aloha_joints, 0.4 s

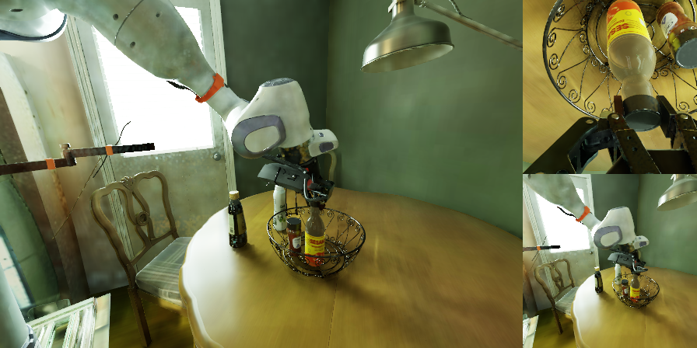R joints 24 11 -25 -126 27 160 -32, 650 -9 218, 42 7 -91, -15 99 1, 36. Camera 230 -401 469, 51 82 -27, 84 -54 -5
[0.418, 0.194, -0.429, -2.196, 0.474, 2.787, -0.559, 0.41]

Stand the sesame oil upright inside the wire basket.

[0.405, 0.211, -0.411, -2.190, 0.487, 2.802, -0.577, 0.00]
